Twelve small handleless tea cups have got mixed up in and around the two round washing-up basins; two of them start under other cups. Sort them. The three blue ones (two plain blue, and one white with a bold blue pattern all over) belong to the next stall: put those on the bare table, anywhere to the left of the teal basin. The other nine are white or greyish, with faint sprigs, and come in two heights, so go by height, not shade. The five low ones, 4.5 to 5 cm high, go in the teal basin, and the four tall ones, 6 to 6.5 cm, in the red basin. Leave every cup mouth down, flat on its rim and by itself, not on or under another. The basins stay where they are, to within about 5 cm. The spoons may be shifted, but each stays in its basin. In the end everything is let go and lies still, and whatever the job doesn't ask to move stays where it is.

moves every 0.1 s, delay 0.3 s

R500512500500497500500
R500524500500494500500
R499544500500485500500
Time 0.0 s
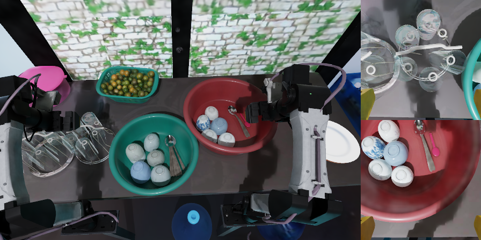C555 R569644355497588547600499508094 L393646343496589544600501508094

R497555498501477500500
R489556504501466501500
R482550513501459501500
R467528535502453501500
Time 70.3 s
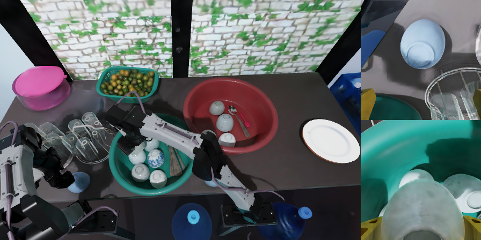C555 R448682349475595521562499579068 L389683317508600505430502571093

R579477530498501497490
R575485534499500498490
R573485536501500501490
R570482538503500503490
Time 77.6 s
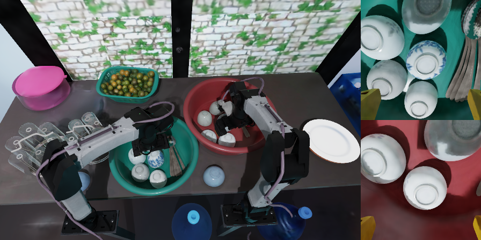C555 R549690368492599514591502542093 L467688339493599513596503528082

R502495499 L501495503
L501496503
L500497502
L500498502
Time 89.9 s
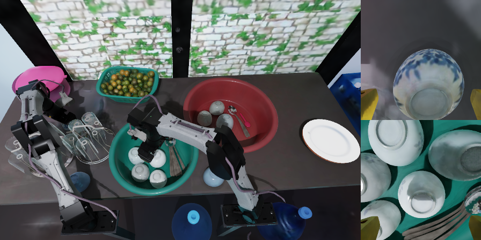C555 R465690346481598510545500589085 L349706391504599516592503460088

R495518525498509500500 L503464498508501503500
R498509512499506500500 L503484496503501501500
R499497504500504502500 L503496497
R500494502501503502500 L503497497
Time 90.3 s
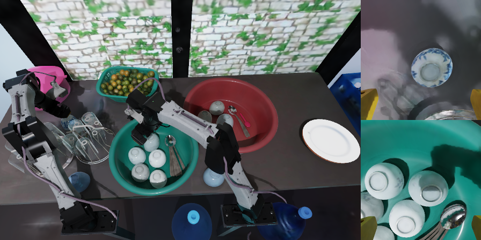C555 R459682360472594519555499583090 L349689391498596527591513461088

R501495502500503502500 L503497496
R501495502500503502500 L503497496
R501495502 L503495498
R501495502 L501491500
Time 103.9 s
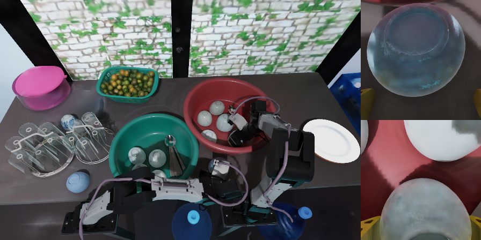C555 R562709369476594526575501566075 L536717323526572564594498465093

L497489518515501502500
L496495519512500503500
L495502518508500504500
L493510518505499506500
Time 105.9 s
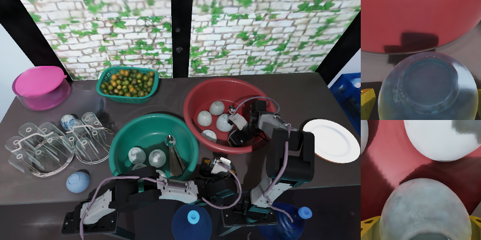C555 R562709369476594526575501566075 L539715334533549581592503461093

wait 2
R500502499499500500514 L499501500499500500460
R500502499499500500510 L499501500499500500460
R500501500499500500508 L499501499499500500460
R500495501 L499501499499500500460
R500493502 L499501499499500500460
R500493502 L499501499
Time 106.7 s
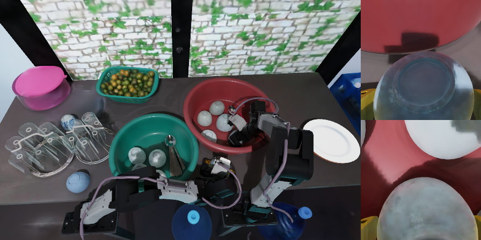C555 R562711368477594523576502566085 L539715334533549581592503461086

R501475509506500500500 L500500499
R501458515510500499500
R501445517511500499500 L498499496
R501441513509500500500 L496497492
R490441507506495501500 L492497485
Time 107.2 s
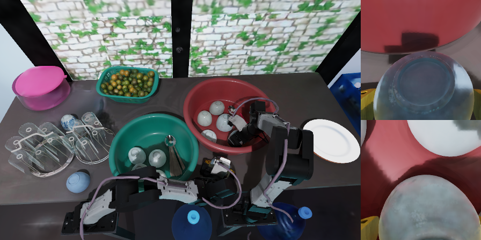C555 R563710368477594523576503565084 L539715334533549581592503461086

R479440505506489501500 L489496478
R464456508506473503500 L489496473
R455473509506459505500 L491496469
R451489508505448507506 L493497470
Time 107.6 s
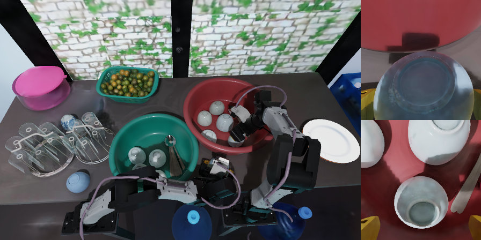C555 R562693369477594526575500567084 L537715334531549581593503463086

R451499506504443508506 L494498473
R450502503504441510500 L496499479
R448502502505440512500 L498500482
R449503501504447512500 L500499486
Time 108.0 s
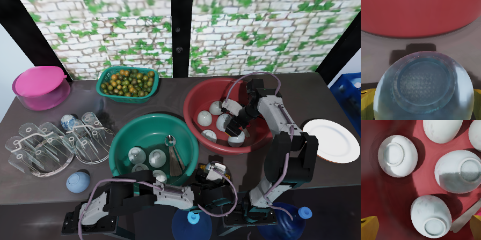C555 R549685370465592517545501589088 L533715328530549582593503464086

R452505501503454512500 L501499487499503500490
R468502501503470509500 L501500487499503500490
R483500503504483507500 L501499487499503500490
R493498503503492505500 L501499488499503500490
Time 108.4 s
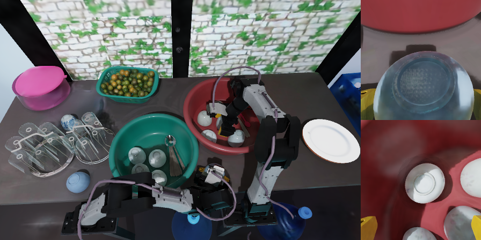C555 R534686369455589491491505599090 L532715326530548582593503464086

R495498502501496504500 L502499488499504500490
R496498502500497504500 L503500490499503500490
R496499501500498503500 L503500493499503500490
R497500502500498503500 L503499495
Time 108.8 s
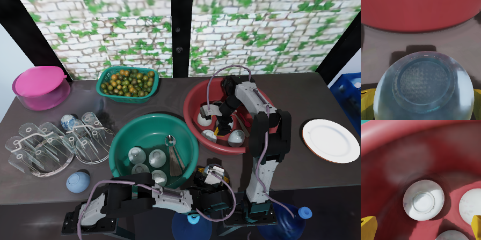C555 R529687369453587485473502596090 L531715325530548582593503464086

R498501501 L502499497
L502499498
L502499499
L502499499
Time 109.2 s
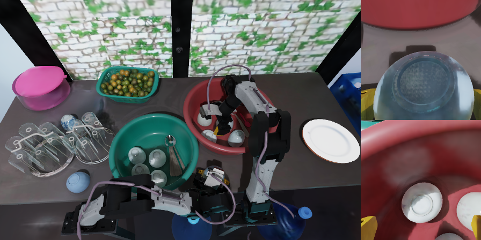C555 R528687370451586484471501596090 L531715323531548582593503463086

L502499499
L502499499
hold
hold
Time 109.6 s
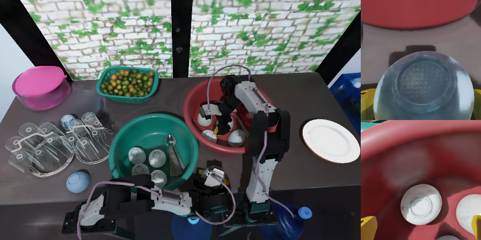C555 R528687370450585484471501596090 L531715323531548582593504463086

hold
hold
R501524498 L501500501500500500514
R502548496 L501499500500500500509
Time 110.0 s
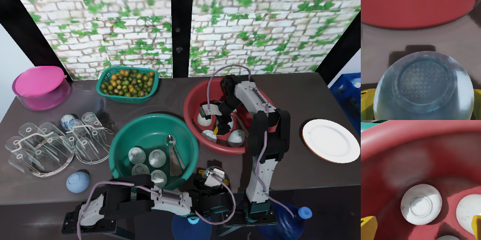C555 R528687370450585484471501596090 L532715323532549582592504462086

R503562491 L501497501496500501508
R504561487495500499500 L498492504495498503500
R503549490496500499500 L501486506489498503500
R502539491496500499500 L505482508483498503500
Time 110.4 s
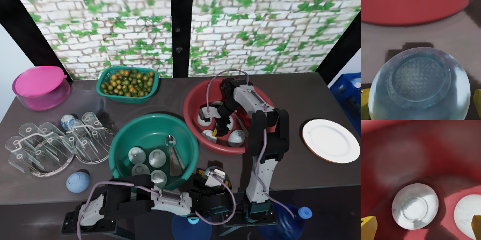C555 R528695371450586487471497596090 L532716321533551579591504459093

R502523493 L509483509478497502500
R502513493 L510485512475496501500
R502508493 L512487512477495499500
R502507494 L513493512479495499500
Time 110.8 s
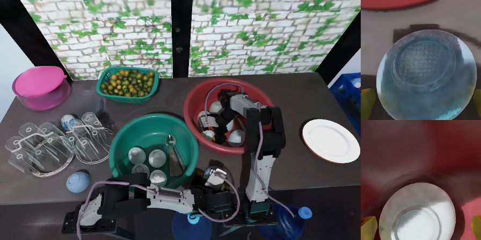C555 R528709370450585485471500596090 L529717319526566570589513456094

R502507494 L510503510483496500500
R502507494 L508511510487496501500
R502506494 L505510510493496500500
R502504497 L505505512498495499500
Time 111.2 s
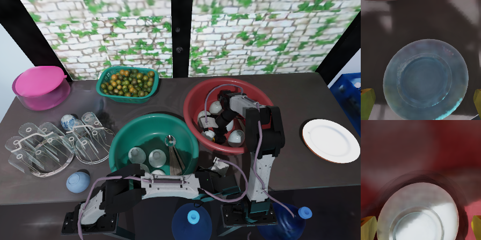C555 R528710370450585484471500596090 L530711319520584551588507454094

R502502499 L504501514501495498500
R501500500 L503500516502494498500
L502500516503494499500
L502500517503494499500
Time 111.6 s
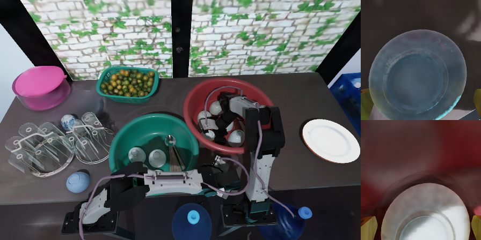C555 R528711368450585483471502596090 L531714317519589541588504452094

L501500515503495499500
L499500511503496500500
L499499507503497500500
L500498504
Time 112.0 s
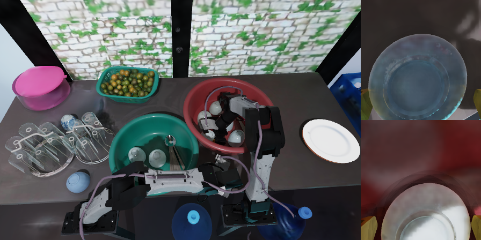C555 R528712368450585483471502596090 L532714318519589541589502454094

L500499502
hold
hold
hold
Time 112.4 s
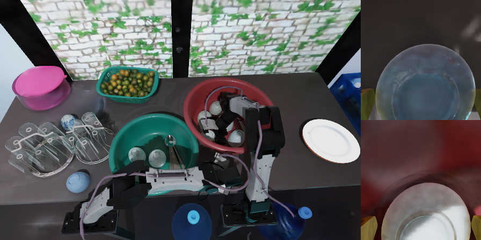C555 R528712368450585483471502596090 L532714321518588544590503457094

hold
hold
R500500500501500500460 L501500499500501500460
R500500500501500500460 L501500499500501500460
R500499499500500500460 L500500499499501500460
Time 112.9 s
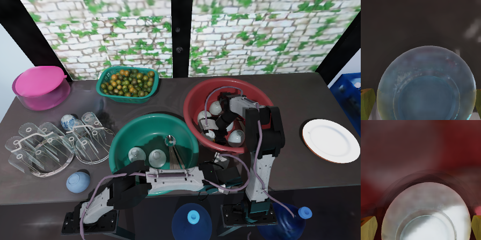C555 R528712368451585483471502596090 L532714321518588545590504457094

R500499499500500500460 L500500499499501500460
R500499500500500500460 L500500499500501500460
hold
hold
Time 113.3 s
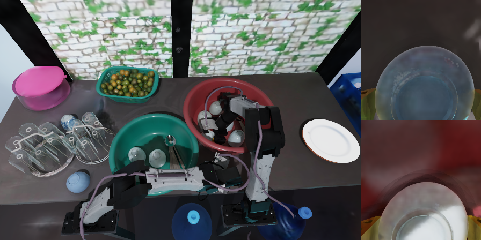C555 R528712368451585483471502596075 L532714321518588545590504457085

R499481506504500500490 L506475501504502495490
R498462512507500501490 L511450502508503489490
R498445513508500501490 L509432502513504487490
R496431516510500502490 L502417503516504486490
R496418514510500503490 L492403502515503488490
R496412510509500503490 L486399499512502491490
R496411508510503503490 L476399500509500493490
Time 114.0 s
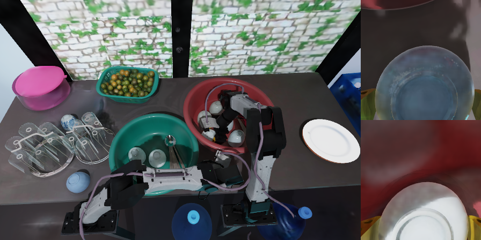C555 R529708367452586481470504595075 L534710322523585547590500456085

R496413508511505504490 L475394503508499490490
R493430506510506504490 L456417509505498492490
R491448505508506504490 L437443514502497496490
R486465502504507503490 L418468520498496503490
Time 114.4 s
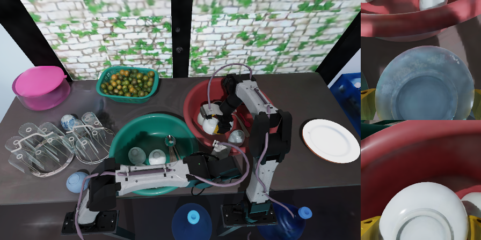C555 R529681369452586485471501596075 L529683323529579554589499454085

R483472500502507503490 L412487521494496508490
R479473499502506504490 L416488519492498508490
R478473498503506504490 L420481515491499506490
R475470498503507504490 L421474516491500504490
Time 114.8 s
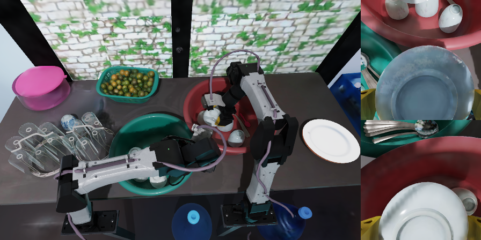C555 R528670370451587492476495597075 L510665329528577557591497459085

R473467497503508504490 L420473517492500502490
R467466498504509505490 L421475520495501501490
R465468497503511505490 L423477520498503500490
R456471495502514504490 L425480521499505500490
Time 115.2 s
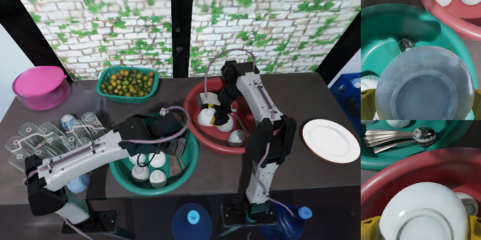C555 R523667369451587492480498598075 L482660338516585550594503466085

R450474494500517504490 L426483521499506501490
R442476493499521504490 L430492527497507501490
R440479492498524504490 L435498533497508501490
R437484491497528504490 L439495538499509499490
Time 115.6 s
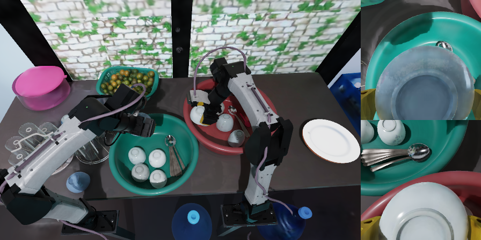C555 R512664369449586497488497599075 L454652349512586549596502473085

R435489491496530503490 L441495541500510498490
R434502491494533502490 L442494543501510498490
R432516493493534500490 L443492545503509498490
R439539497493535499490 L445491549507509498490
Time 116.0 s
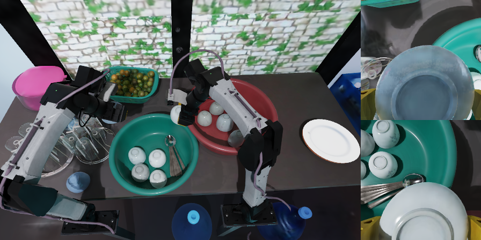C555 R491662368448585507506495600075 L427653363507589546597504477085

R448557499493534498490 L446491551510508498490
R466567500494532498490 L446493553511508499490
R479572500495530497490 L447493555513507500490
R490565501496525498490 L451507554511506500490
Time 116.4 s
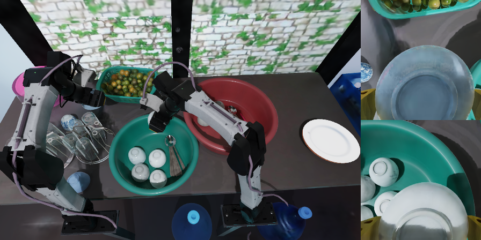C555 R470667365449584517528497596075 L406653378507589545597504477085

R496556501498520498490 L454521552508506499490
R498532501499513499490 L467542540504505498490
R497514501500508499490 L477558530502505498490
R494502501501505501490 L493558513494504495490
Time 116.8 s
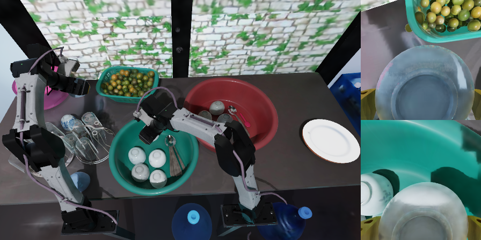C555 R461691365457586527553501585075 L382657399505584553597508478085

R493499501501503501490 L502557503487504492490
R493499500 L506537500490503493490
R493499499 L504511503498503496490
R494499500 L504488503504502498490
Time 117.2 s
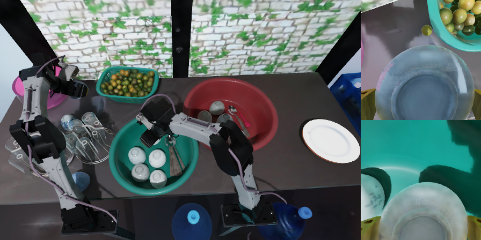C555 R462697365460587529559501580075 L373672410505584554597509477085

R495498501 L505481504505502498490
R496496503 L505484503505502498490
R496494503 L505484503505502498490
R497494503 L504488501504502498490
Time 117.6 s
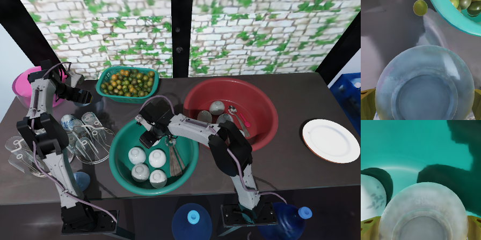C555 R461698364461587529560501580075 L373686408509590542597502475085

R498496501 L503489501503502499490
L502490501503501499490
L500490501
L500491500
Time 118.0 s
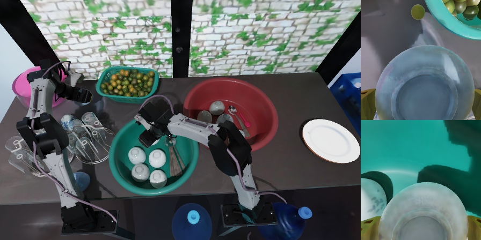C555 R460697365461587530561500579075 L374684409511589544597501474085

L499491500
L499492500
L499495500
hold
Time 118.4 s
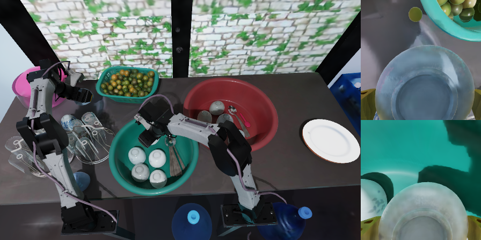C555 R460697365460587530561500579075 L374684409512589545596500474085

hold
hold
R501511499 L500524499
R502522498 L500549497
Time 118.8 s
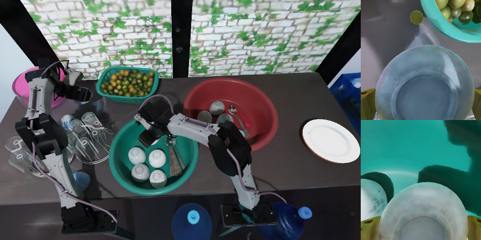C555 R460697365460587530561500579075 L374682409512588546596501474085

R503532497 L503570489495500499490
R509542493497500497490 L505581485491500497490
R509542493497500496490 L505574486491500497490
R508538494497500497490 L504565488493500498490
R507530495498500497490 L503558490493500498490
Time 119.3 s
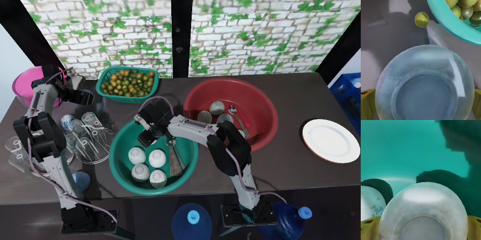C555 R459700366457584532561500579075 L373692412510585552596505474085

R506526495498500497490 L504556489491500497490
R506520495498500497490 L504549489491500497490
R507517495498500498490 L505546487490500497490
R507514495 L505544486490500497490
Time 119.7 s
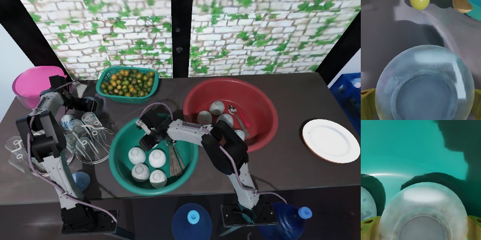C555 R459707366458585532561500579075 L373703412510584553596505474085

R507514495498500498490 L505542487490500497490
R507513495498500497490 L505542487490500497490
R507513495498500498490 L505542487491500497490
R506511496 L504536488492500497490
